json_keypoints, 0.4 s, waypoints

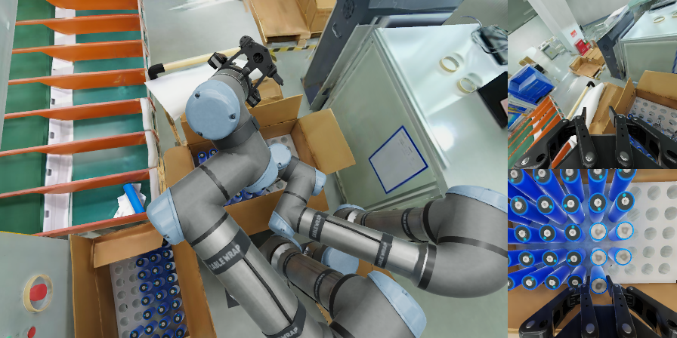R 332 27 161, 0 1 -100, 8 -100 -1, 36. L 514 101 601, 72 -33 -61, -65 -63 -43, 50. Camera 96 220 1083, 32 -18 -93, -23 -97 11
{"right": {"points": [331.5, 26.0, 280.6, 329.4, 54.6, 160.8, 334.0, -0.8, 160.4]}, "left": {"points": [426.8, 140.3, 673.7, 490.9, 79.1, 585.5, 536.4, 123.2, 616.0]}}

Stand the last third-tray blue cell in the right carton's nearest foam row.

{"right": {"points": [331.5, 25.9, 279.4, 328.7, 61.1, 159.6, 334.3, -7.8, 159.2]}, "left": {"points": [426.8, 140.3, 673.6, 491.0, 79.3, 585.4, 536.4, 123.2, 615.9]}}
